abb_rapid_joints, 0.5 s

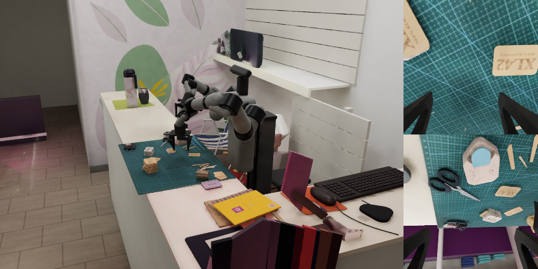R joints 49 82 110 -139 31 -71 -90, 256 -214 150, 47 17 -87, -16 98 10, 89. L joints 42 156 102 -132 68 44 -62, 322 1 47, -5 -4 -100, -88 48 2, 70. Camera 836 1696 771, -33 -88 -34, -94 35 0
T_ROB_R: MoveAbsJ [49.1,81.5,109.6,-139.2,30.6,-71.2,-90.0], vmax, fine, tool0;
T_ROB_R: g_MoveTo 88.9;
T_ROB_L: MoveAbsJ [42.2,156.1,101.8,-132.0,67.5,44.5,-62.0], vmax, fine, tool0;
T_ROB_L: g_MoveTo 69.9;

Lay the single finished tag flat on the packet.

T_ROB_R: g_MoveTo 89.6;
T_ROB_L: MoveAbsJ [43.4,155.7,111.6,-139.4,77.3,56.8,-55.2], vmax, fine, tool0;
T_ROB_L: g_MoveTo 71.1;
